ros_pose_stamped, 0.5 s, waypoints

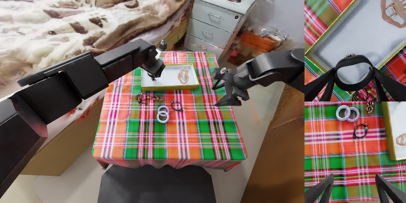R 491 -216 141, 4 43 -90, 100 -8 1, 71. L 665 17 80, 24 -21 -95, -66 -75 0, 62. Base. Camera 217 25 568, 50 0 -86, 0 -100 0
right_pose: {position: {x: 0.4910, y: -0.2158, z: 0.1412}, orientation: {x: -0.716, y: -0.662, z: -0.165, w: 0.147}}
right_gripper: {position: 0.0709}
left_pose: {position: {x: 0.6653, y: 0.0169, z: 0.0802}, orientation: {x: 0.924, y: -0.348, z: 0.152, w: 0.056}}
left_gripper: {position: 0.0625}
base: {forward: 0.0000, left: 0.0000, turn_left: 0.000}

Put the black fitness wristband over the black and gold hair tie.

right_pose: {position: {x: 0.4910, y: -0.2157, z: 0.1413}, orientation: {x: -0.716, y: -0.663, z: -0.165, w: 0.147}}
right_gripper: {position: 0.0717}
left_pose: {position: {x: 0.6817, y: 0.0174, z: 0.0659}, orientation: {x: 0.932, y: -0.320, z: 0.160, w: 0.050}}
left_gripper: {position: 0.0574}
